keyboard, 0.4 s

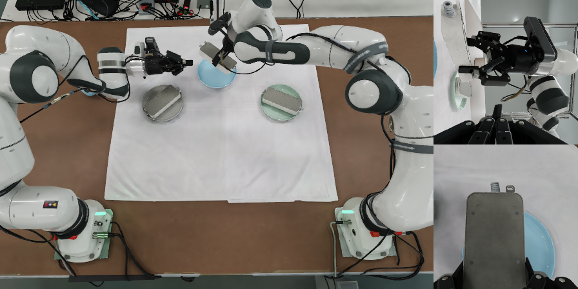R 2 918 747, -39 91 11, 59 16 80, 71. L -115 839 669, 100 -7 0, -7 -100 0, 1. Camera 1033, -1 93 36, 100 1 0

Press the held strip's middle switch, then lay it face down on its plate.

R> a1 f35 i4 q4 l6 x40 L> w1 x1
